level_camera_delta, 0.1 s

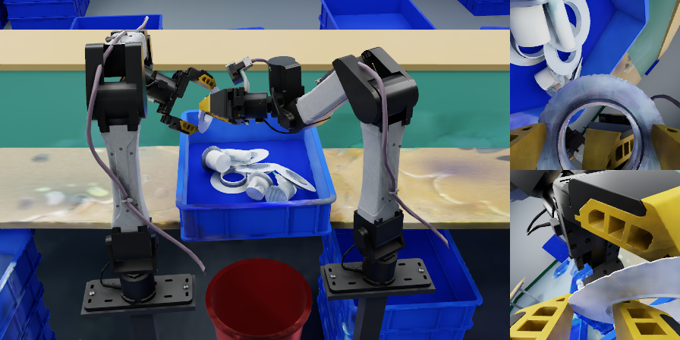R -104 629 1085, -99 7 7, 10 66 75, 30. L -114 653 1122, 82 55 13, 39 -72 58, 85. Camera 857, 0 59 81, 100 0 0

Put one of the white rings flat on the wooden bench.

R500500500500500500497 L500494497502500502495
